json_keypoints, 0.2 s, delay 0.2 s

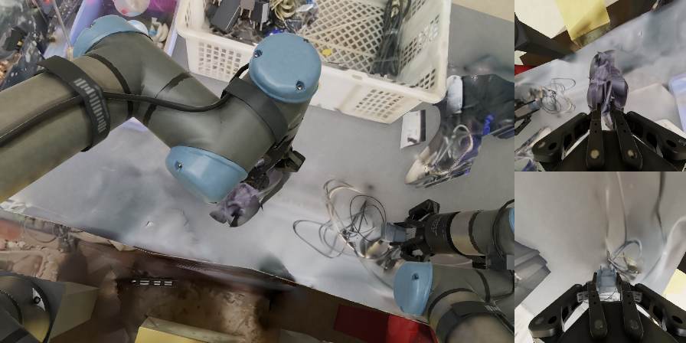R 319 -369 22, 1 21 -98, -100 8 1, 37. L 363 -34 159, -4 -9 -99, 34 93 -10, 18. Camera 150 40 849, 26 -10 -96, 22 -96 16
{"right": {"points": [317.8, -394.0, 139.7, 347.9, -370.9, 22.3, 290.6, -366.3, 22.6]}, "left": {"points": [367.8, -22.9, 278.2, 369.6, -16.2, 156.9, 356.5, -51.8, 160.8]}}

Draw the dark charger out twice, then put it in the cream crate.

{"right": {"points": [335.7, -260.3, 139.5, 345.6, -235.1, 22.1, 325.2, -234.8, 22.2]}, "left": {"points": [369.6, -10.8, 285.3, 368.7, -12.5, 164.9, 361.7, -31.5, 167.0]}}
